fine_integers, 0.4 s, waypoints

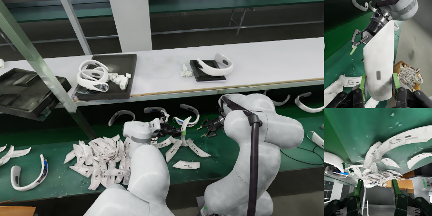R 447 -284 135, -7 76 -65, -98 -16 -9, 52. L 383 -126 288, 8 -93 -35, -77 -28 57, 46. Camera -81 21 1073, 64 -4 -76, -10 -99 -3
44711,-28380,13493,-18700,15235,7712,5202,38342,-12621,28844,18146,-8078,6597,4640

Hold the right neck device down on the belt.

48754,-29660,11237,-22945,14198,2798,5245,38832,-9959,29306,19863,-7589,5708,669
